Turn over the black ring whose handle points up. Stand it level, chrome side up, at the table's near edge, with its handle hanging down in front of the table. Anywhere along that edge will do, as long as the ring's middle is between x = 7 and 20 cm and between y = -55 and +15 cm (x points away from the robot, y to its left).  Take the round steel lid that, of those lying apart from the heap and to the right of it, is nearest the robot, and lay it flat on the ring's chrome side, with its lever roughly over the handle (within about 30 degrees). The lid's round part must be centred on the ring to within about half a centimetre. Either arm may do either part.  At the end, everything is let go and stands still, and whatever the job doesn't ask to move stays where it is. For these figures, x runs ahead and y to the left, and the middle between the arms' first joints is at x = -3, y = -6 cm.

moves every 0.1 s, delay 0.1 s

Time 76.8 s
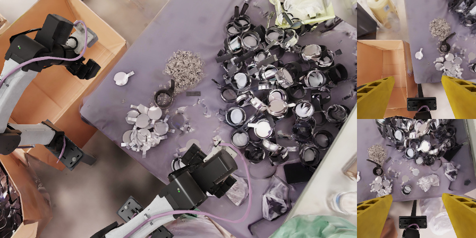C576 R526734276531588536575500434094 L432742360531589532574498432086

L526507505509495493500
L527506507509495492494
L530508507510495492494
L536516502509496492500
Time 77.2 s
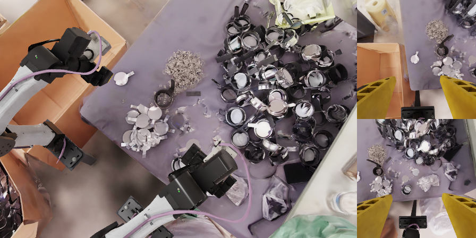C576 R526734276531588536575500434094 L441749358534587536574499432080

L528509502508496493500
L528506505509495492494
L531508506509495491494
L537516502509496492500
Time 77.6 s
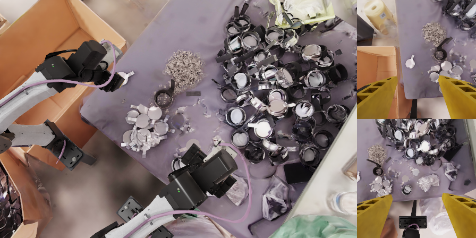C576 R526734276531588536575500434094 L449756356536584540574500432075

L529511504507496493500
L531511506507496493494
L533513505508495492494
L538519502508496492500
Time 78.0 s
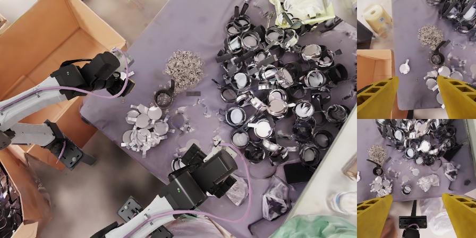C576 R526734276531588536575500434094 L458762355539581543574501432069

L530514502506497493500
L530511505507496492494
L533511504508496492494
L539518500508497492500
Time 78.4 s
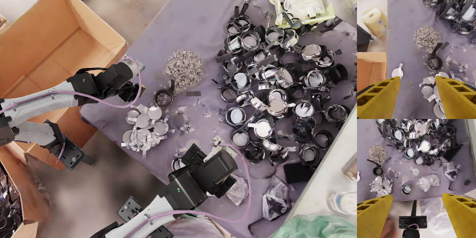C576 R526734276531588536575500434094 L466769353541578547574502433064

L530514501506497494500
L529512503506496493494
L529508504507496491494
L531511501506496492500
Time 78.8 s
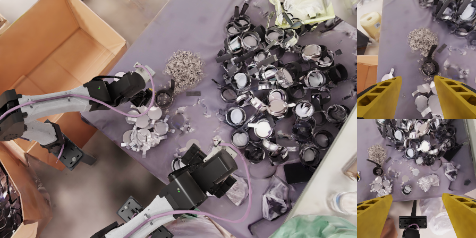C576 R526734276531588536575500434094 L475776352543575550574503433058

L526513500505497494500
L522508502505497494500
L519504503505497494500
L516503503504497494500
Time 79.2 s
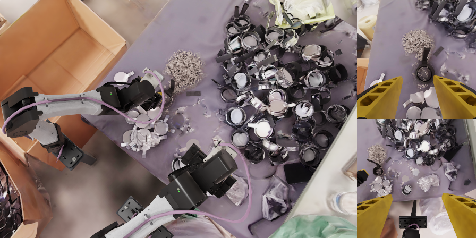C576 R526734276531588536575500434094 L482781351545573552574503433057

L513503502504497495500
L512503502503497496500
L511503501503498496500
L511504501503498497500
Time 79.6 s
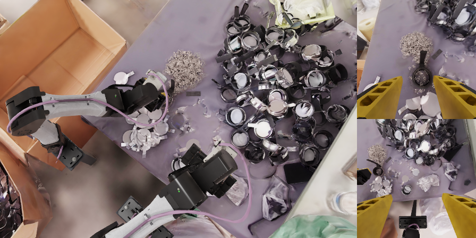C576 R526734276531588536575500434094 L485783350546570554575502434057

L511503501503498497500
L508502501502498497500
L506499502502498497500
L505497502502498497500
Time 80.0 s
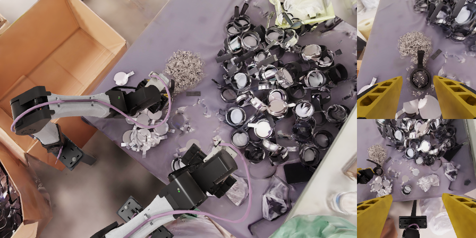C576 R526734276531588536575500434094 L487785350546570555575502434057

L504497502502498497500
L504498502502498498500
L504498502502498498500
L503499501
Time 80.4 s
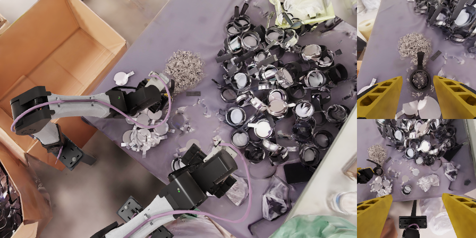C576 R526734276531588536575500434094 L488785350547569555575502434057

L502499501
L501498501
hold
hold
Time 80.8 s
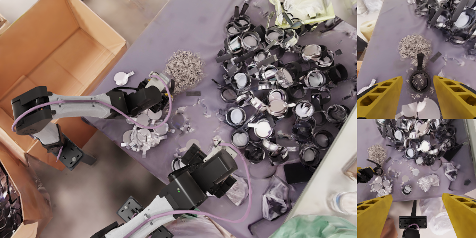C576 R526734276531588536575500434094 L488784351547568557576502435057

hold
L508506507500501500488
L515510513500501500488
L519512517499501500493
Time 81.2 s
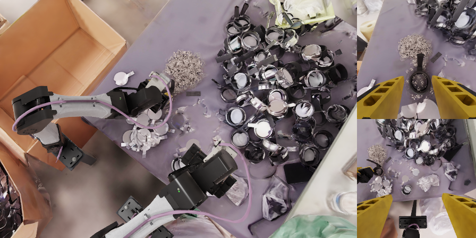C576 R526734276531588536575500434094 L489786351547568557576502435048

L516503514
L516497513500502497487
L516496511501503497488
L516499511500503498494
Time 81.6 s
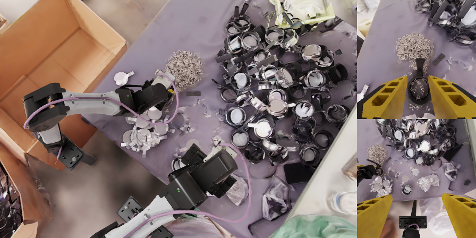C576 R526734276531588536575500434094 L493790355545568557577502436036

L513501511500503499500
L511500510500503499500
L511498509500503499500
L511498508500503499500
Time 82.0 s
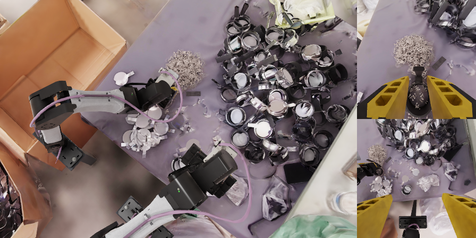C576 R526734276531588536575500434094 L496791357546568557577502436033

L511498508500503499500
L509498507500503499500
L507498506
L506497504
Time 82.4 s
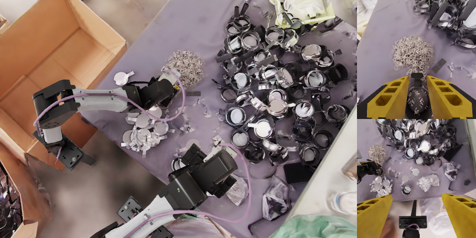C576 R526734276531588536575500434094 L497792358546568557576502435033

L505496504
L505495503
L505495503
L505495503
L504496503
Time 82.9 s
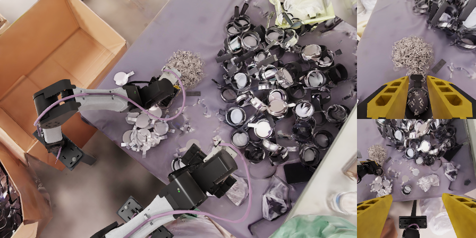C576 R526734276531588536575500434094 L498792359547568556576502435033

L502499502
hold
hold
hold
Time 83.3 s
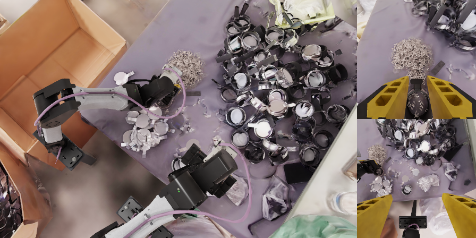C576 R526734276531588536575500434094 L499791359548568556575502434033

hold
hold
L500499500500499500468
L500500500500499500468
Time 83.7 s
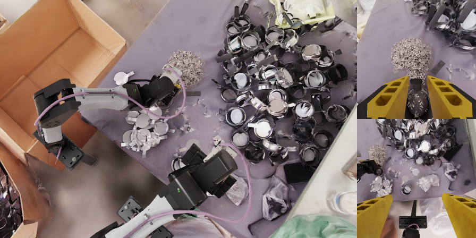C576 R526734276531588536575500434094 L499791359548568555575502433024

L500500500500499500485
L499500500500499500484
L499500500500499500484
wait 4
R497503504502498499500 L499491500
R494505509505495497500 L499483500
R488509517509491494500 L499469500
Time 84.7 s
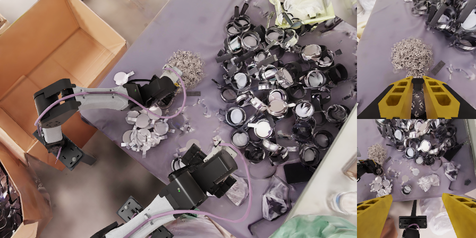C576 R526736276531588536575501434094 L499791360547568556575502434016

R484506525514488491500 L499456500499500499490
R488499524514489491500 L497458499
R490497527516489490500 L496459498494499497490
R490499532518487489500 L493467497488498498490
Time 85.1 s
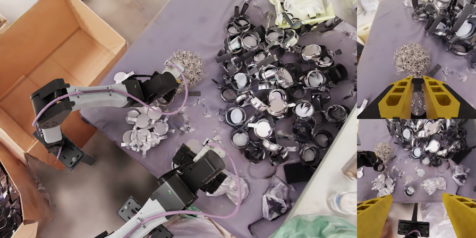C576 R520741280530584545581502441094 L500783360547569555575502434016

R485505535519485489500 L492475496481497499490
R484503537520484487500 L490479495476496499490
R486499538522484486500 L489483492473496499490
R486497539523484486500 L489488489471496499490
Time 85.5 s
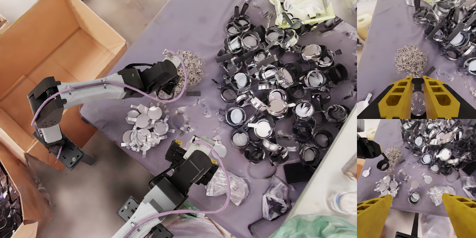C576 R514748288529576559588503453094 L500773362547574547578490438016

R486495539523484486500 L489496487470496500490
R485494539523483486500 L489503486469497502490
R484493539524483486500 L489509485468497503490
R484493538524483486500 L489511485468497502490
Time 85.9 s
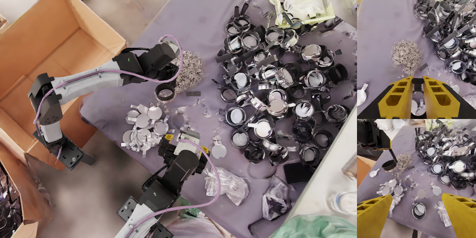C576 R508754297524563574594502467094 L499768362548582531581473447016

R483491538524483485500 L489510484468497501490
R482489538525483485500 L490507484468497501490
R481488537526483485500 L492505485468497500490
R481487537526483485500 L493504484468497499490
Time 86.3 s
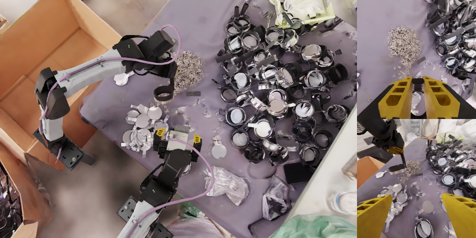C576 R502760306516549586598498482094 L497769363546588511583461461016

R481488537526483485500 L492504483468497499490
R481487536526483485500 L492503483468497499490
R486481526522488488500 L494501483475499500490
R489474523523488487500 L494500483474499500490
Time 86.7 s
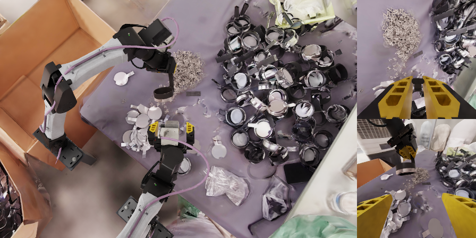C576 R496766315506535594600492497094 L496770362547588492585452476016

R490470523524487487500 L494499483473498499490
R489476524524484486500 L493499485470497499490
R488479521522483487500 L491499486469496499490
R490476514520486488500 L493498485474497499490
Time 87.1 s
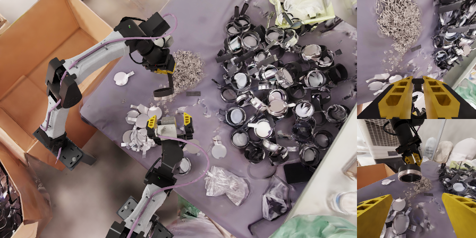C576 R494766322497520598599484506094 L495770362549584476585448490016

R491472511520488489500 L494497484477498499490
R492474509518489490500 L496495483479499499490
R494480509516490491500 L497495486479499498490
R495482508515491491500 L496496488480498499490
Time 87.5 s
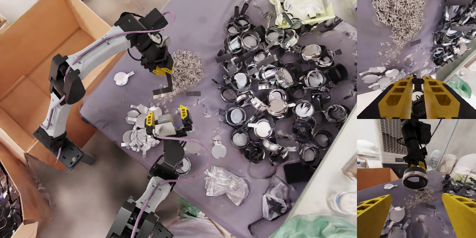C576 R492763326486508599596477515094 L494770361550579464584446501016

R495480508515492491500 L495497488479498499490
R496478509515492491500 L495496488479498499490
R498478507513494492500 L496495488483499499490
R499479505511496493500 L496495488486499499490
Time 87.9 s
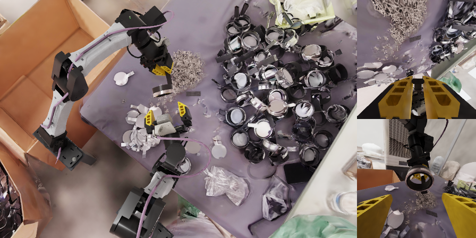C576 R490763328479501598594472520094 L494771361552573456584447509016

R500482503509497494500 L497494488489500499490
R500485502507498496500 L497495489491500499490
R501489503505499497500 L497495490491500500490
R502490502504500497500 L497496491492500500490
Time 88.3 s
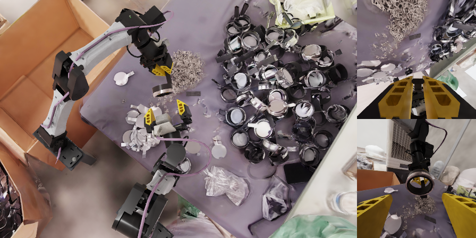C576 R490761329477497597592468521094 L494770360552571454584446512017

R502492502504500497500 L497496492493500500490
R501495501 L498498495495500500490
L499499497497500500490
hold
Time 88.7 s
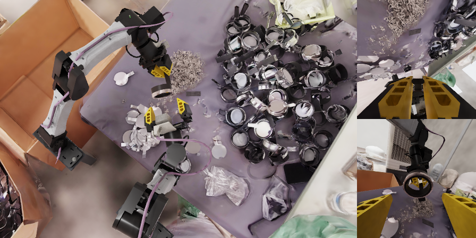C576 R490758329476494597591465521094 L493769358553569450583447515017

hold
hold
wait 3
R498499508
R497498515
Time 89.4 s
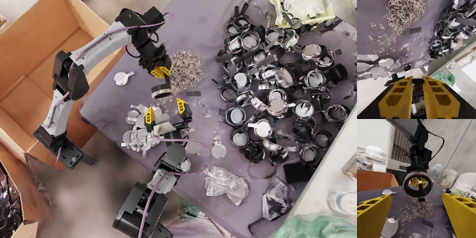C576 R490758329476494597591464520094 L493769358552568449583447515016

R497499518
R497503513
R498505510498501502492
R499505510498501502492
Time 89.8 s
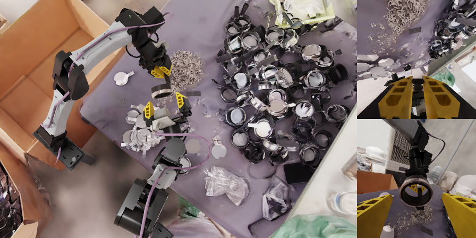C576 R489756334475492596590463520093 L493769358552568449583447515016

R498504511498501502495
R497503511
R498503510498501502500
R498504511498501502500
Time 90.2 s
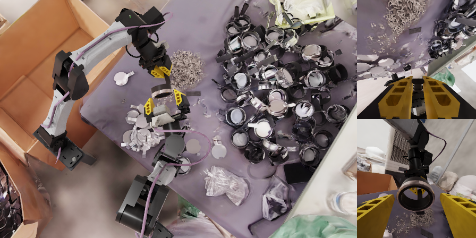C576 R489756336475491596590462520086 L493769358552568449583447515016

R499505509497501502500
R499506506497501502500
R499506503497501502500
R499506502497501502500
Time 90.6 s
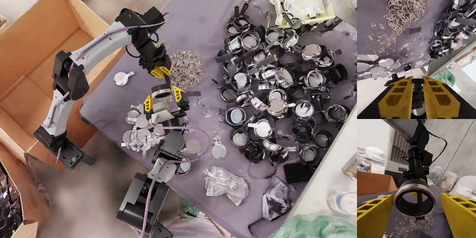C576 R488755339475491596590462520086 L493769358552568449583447515016

R499506502497501502500
R499506502497501502500
R499505502498501502500
R500504501
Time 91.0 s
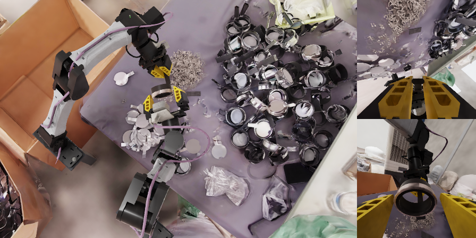C576 R488756339475492597591463520086 L493769358552568449584447515016

R500503500
hold
hold
hold
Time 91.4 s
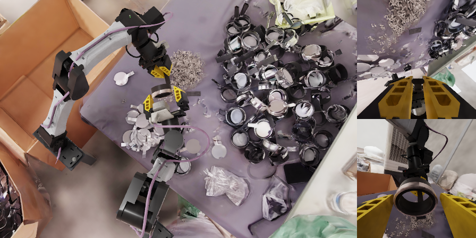C576 R488757339476493597591464520086 L493769358552568449584447515016

R500501499499499501460
R499501499500499500460
R500500500500500500460
R500500500500500500460
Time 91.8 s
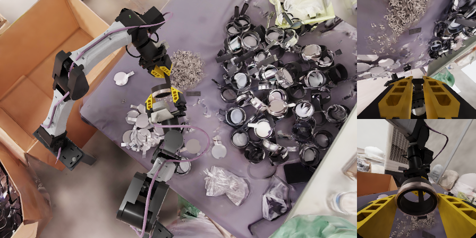C576 R488757339476493597591465520070 L493769358553568449584447516016

R500500500500500500460
R501500499
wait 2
R500500500
L500500500500500500536
L500500500500500500536
L500501500500500500528
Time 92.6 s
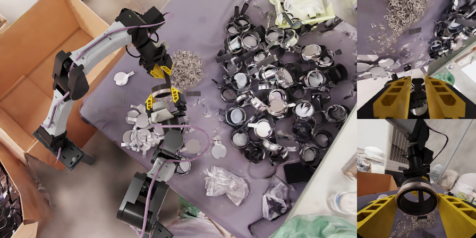C576 R488757339476493597591465520070 L493769358553568449584447516037

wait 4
R501500499 L499501501
R501500498
R502501490 L498500505
R502502483 L497500510
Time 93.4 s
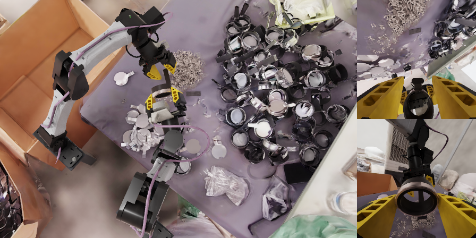C576 R488757339476493597591465520070 L493769358553568449584447515052

R498502480497502502490 L486495514505502500508
R492494482495504503490 L475490516509503501508
R485489488493507504490 L463485513514505503508
R482494494489510506490 L458477511518507503500
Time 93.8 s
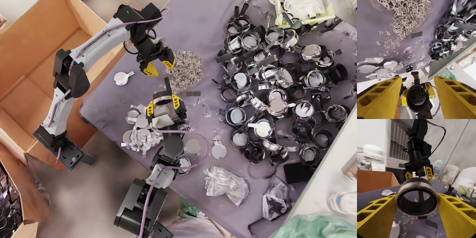C576 R488760334479498598593469520070 L490770362551571451584448512060

R486504497487510506490 L462473506518507502500
R490514497484513508490 L459468503520508501505
R491516497482514509490 L456471503520508502505
R491512497485513508490 L460477503517507503500
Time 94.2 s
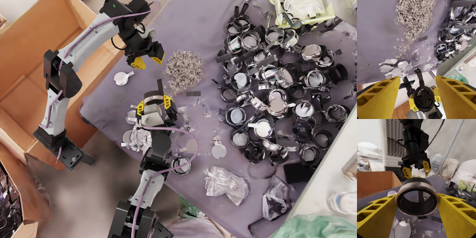C576 R481759333485508599596476516070 L479765366547579460586448499066

R491507497485513507490 L459478506518507503500
R493503498485515507490 L457478506519508503500
R493497499488513506490 L461480504517507503500
R493495499489514506490 L459476504519508503509
